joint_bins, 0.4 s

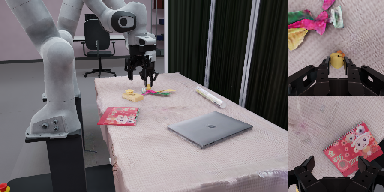R joints 15 -25 -1 -160 -1 135 25, 349 -167 194, 0 0 -100, -83 -56 0, 85. L joints 0 20 -2 -134 2 155 78, 515 228 41, 0 0 -100, -80 60 0, 26. Camera 97 -1265 470, 24 92 -31, 97 -25 0

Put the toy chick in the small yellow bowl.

128 128 128 128 128 128 128 255 127 99 126 120 126 106 126 1
